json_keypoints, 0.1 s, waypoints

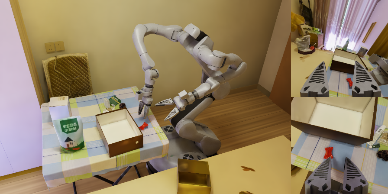R 404 39 77, 23 7 -97, 28 -96 0, 56. L 345 247 237, 94 -3 -34, 8 -95 30, 119. Camera 910 1480 1286, -29 -77 -56, -94 35 0
{"right": {"points": [375.9, 30.9, 194.0, 393.1, 75.5, 77.5, 414.2, 2.4, 77.5]}, "left": {"points": [232.3, 250.6, 278.8, 350.5, 181.1, 258.1, 339.3, 313.4, 216.8]}}

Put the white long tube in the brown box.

{"right": {"points": [390.0, -16.5, 203.9, 407.2, 28.7, 87.3, 428.7, -46.6, 87.6]}}
